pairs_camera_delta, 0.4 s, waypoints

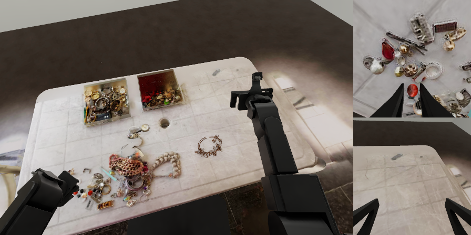R 282 -102 639, 7 -50 86, 99 -6 -11, 99. L -374 272 570, -1 50 87, 52 -73 43, 23. Base. Camera 650, 1 -50 -87

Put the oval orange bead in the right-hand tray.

R: position x=+0 y=+0 z=+0 grip=-1 | L: grip=-16 | base forward=+0 left=+0 turn_left=+0.0
